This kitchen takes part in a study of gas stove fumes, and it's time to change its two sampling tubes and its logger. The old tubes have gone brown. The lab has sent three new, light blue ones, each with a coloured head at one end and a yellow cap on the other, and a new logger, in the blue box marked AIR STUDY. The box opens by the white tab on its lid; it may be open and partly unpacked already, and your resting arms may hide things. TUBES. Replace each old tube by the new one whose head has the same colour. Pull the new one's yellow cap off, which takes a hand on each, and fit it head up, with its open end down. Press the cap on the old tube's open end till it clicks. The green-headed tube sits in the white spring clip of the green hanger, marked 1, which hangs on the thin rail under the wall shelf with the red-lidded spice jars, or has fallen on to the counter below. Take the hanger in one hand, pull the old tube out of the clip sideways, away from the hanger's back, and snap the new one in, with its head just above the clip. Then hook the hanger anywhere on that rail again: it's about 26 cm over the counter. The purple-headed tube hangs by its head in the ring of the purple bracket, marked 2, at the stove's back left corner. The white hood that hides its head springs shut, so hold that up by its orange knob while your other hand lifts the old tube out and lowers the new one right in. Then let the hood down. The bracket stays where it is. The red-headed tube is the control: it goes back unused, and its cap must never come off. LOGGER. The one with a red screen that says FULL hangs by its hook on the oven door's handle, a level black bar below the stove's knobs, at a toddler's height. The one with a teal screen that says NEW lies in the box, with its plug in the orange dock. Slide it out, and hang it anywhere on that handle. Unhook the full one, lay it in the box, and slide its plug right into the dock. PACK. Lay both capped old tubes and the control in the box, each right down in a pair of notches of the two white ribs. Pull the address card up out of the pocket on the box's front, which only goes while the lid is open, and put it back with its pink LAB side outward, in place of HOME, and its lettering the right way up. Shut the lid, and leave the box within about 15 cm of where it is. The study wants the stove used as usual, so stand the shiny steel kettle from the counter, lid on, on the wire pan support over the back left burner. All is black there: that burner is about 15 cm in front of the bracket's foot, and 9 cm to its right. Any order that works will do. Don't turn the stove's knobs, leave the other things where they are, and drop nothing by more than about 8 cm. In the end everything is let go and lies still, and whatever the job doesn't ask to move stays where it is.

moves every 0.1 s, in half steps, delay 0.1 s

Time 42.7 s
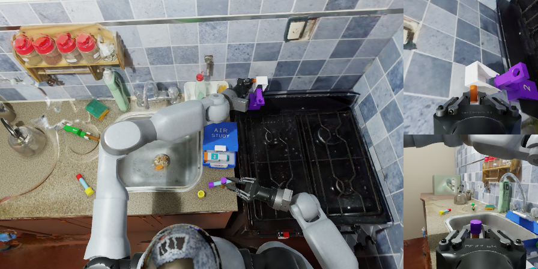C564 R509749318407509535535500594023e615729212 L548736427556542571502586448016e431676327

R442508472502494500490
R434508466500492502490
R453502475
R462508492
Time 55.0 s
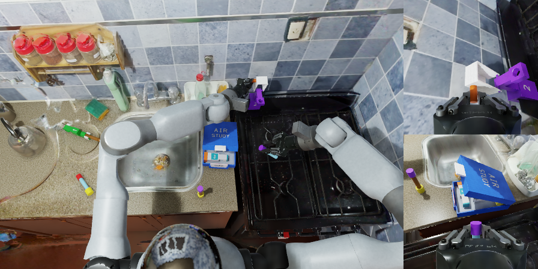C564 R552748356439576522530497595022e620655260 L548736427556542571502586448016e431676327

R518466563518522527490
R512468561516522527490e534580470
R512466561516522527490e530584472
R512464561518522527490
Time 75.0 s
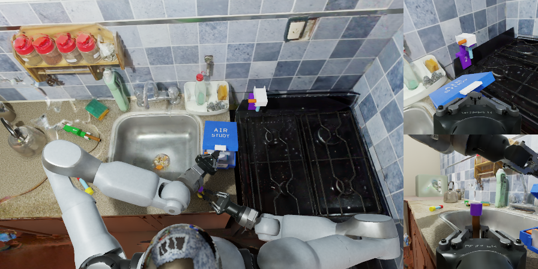C564 R488771316414503551551500586015e625714266 L512748354552547572573519435000e389680316

L500440560511506513500
L498444560511506513500
Re501506488 L500448562511506511500
Re501506488 L500454568511506511500
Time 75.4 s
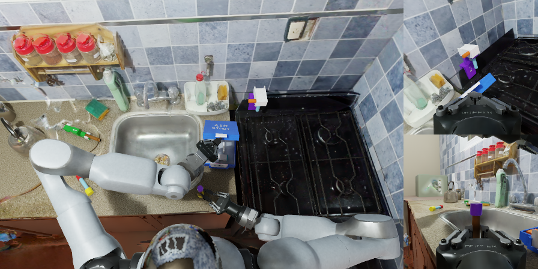C564 R488770316414503550550500586015e625714265 L513738364552547572567529432000e388671313

L500456568511506513500
L500460572511506513500
L501464576511506513500
L497470576511506513500
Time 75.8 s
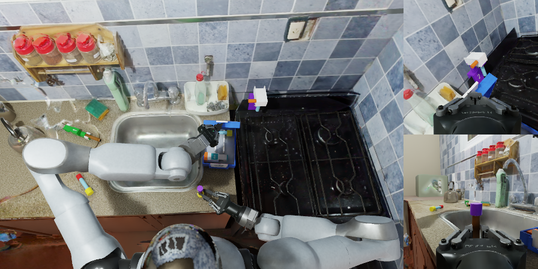C564 R488770316414503551551500586015e625715264 L514731377552546572560540431000e389666312

L497480576511506515500
L497486578511506515500
L497488578511506513500
L495492578511506513500e532470504
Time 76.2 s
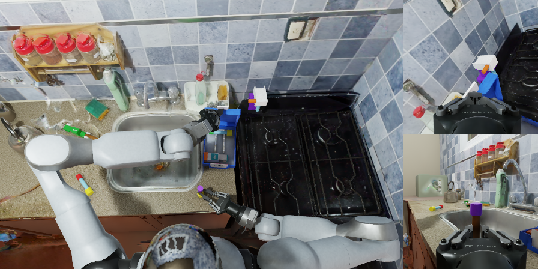C564 R488771316414503551551500586015e625715264 L515728392553546572550551430000e393661313

L496498572509504513500e534470506
Re501506490 L494498564509504513500
Re501506488 L495498552508502508500
L494498534504500504500
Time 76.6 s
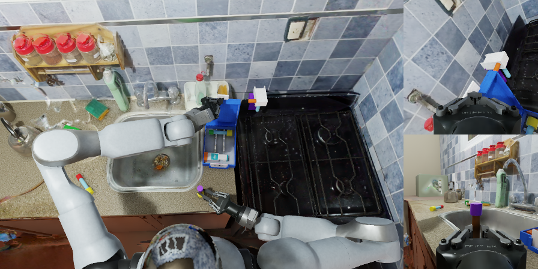C564 R488771316414503551551500586015e625715263 L515728402552546572544558432000e398658314

L496500526504502504500
L499504524504502506500
L497504524
L497504522502502504500
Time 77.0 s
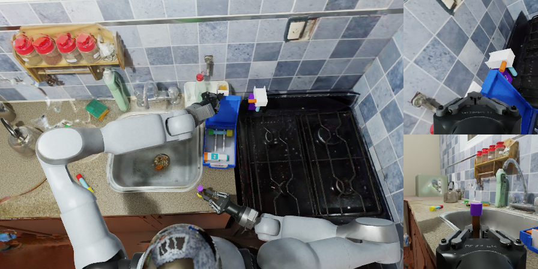C564 R488771317414503551551500586015e625715263 L516728406552546573542560432000e400658315

L495506520
L497506520504500502500
L497506518504500504500e514492503
L497506514e512490501
